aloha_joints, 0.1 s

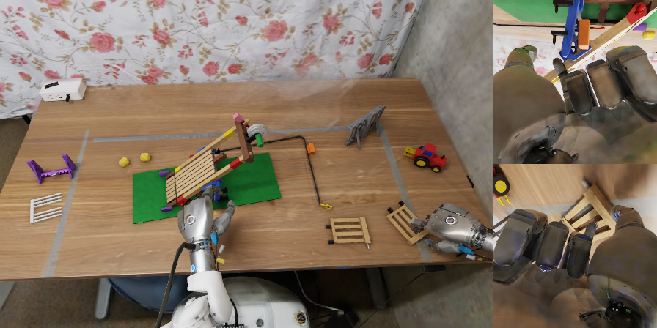R joints -104 -66 31 -79 -77 42 -34, 359 -519 26, 27 -9 -96, -87 -45 -20, 27, tips -44 -147 239, -42 -183 240, -19 -147 138, 2 -149 134, 22 -157 126. L joints 58 31 62 -124 23 62 53, 455 24 119, 63 -37 -68, 68 69 26, 26, tips -72 151 225, -70 185 225, -35 155 127, -17 158 124, 2 165 116. Camera 33 -8 896, 56 -3 -83, -6 -100 0
[1.015, 0.545, 1.087, -2.163, 0.394, 1.078, 0.929, 0.27, -0.072, 0.151, 0.225, -0.070, 0.185, 0.225, -0.035, 0.155, 0.127, -0.017, 0.158, 0.124, 0.002, 0.165, 0.116, -1.817, -1.157, 0.537, -1.375, -1.340, 0.740, -0.594, 0.29, -0.044, -0.147, 0.239, -0.042, -0.183, 0.240, -0.019, -0.147, 0.138, 0.002, -0.149, 0.134, 0.022, -0.157, 0.126]

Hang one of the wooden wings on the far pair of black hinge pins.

[1.015, 0.545, 1.087, -2.163, 0.394, 1.078, 0.929, 0.29, -0.071, 0.151, 0.225, -0.070, 0.184, 0.225, -0.035, 0.155, 0.127, -0.017, 0.158, 0.124, 0.002, 0.165, 0.116, -1.794, -1.160, 0.503, -1.362, -1.347, 0.726, -0.602, 0.28, -0.044, -0.147, 0.239, -0.042, -0.183, 0.240, -0.019, -0.147, 0.138, 0.002, -0.149, 0.134, 0.022, -0.157, 0.126]
